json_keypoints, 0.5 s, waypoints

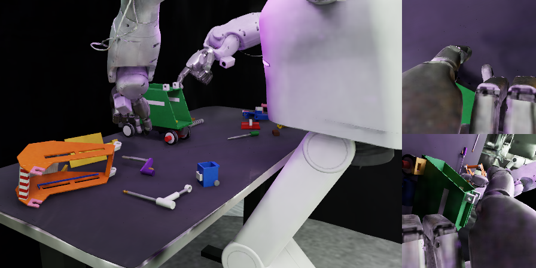R 485 -112 182, -49 69 -53, -81 -15 56, 92, tips -52 -42 201, -53 -150 200, -18 -75 99, 1 -78 91, 19 -87 80. L 502 146 61, -12 -18 -98, 97 -24 -8, 26, tips -43 78 196, -41 112 196, -17 75 101, 3 76 93, 21 82 84. Camera -227 922 338, 54 -80 -26, -83 -56 0
{"right": {"points": [543.7, -195.2, 245.8, 530.1, -104.1, 150.7, 439.2, -120.6, 213.4], "thumb": [-52.3, -42.5, 201.4], "index": [-53.3, -150.0, 199.8], "middle": [-17.5, -74.8, 99.2], "ring": [1.1, -78.5, 90.6], "little": [19.3, -86.8, 80.0]}, "left": {"points": [517.0, 167.0, 178.1, 524.4, 140.0, 59.1, 479.7, 151.2, 62.8], "thumb": [-43.0, 78.3, 196.4], "index": [-41.2, 111.8, 196.4], "middle": [-16.6, 74.7, 100.7], "ring": [2.8, 75.5, 92.7], "little": [20.6, 82.5, 84.1]}}

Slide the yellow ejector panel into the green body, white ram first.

{"right": {"points": [543.8, -195.4, 245.7, 531.1, -104.1, 150.2, 438.5, -121.0, 213.9], "thumb": [-52.2, -42.8, 201.5], "index": [-53.1, -149.5, 199.9]}, "left": {"points": [542.5, 150.5, 183.4, 550.5, 186.0, 66.5, 508.4, 206.3, 79.8]}}
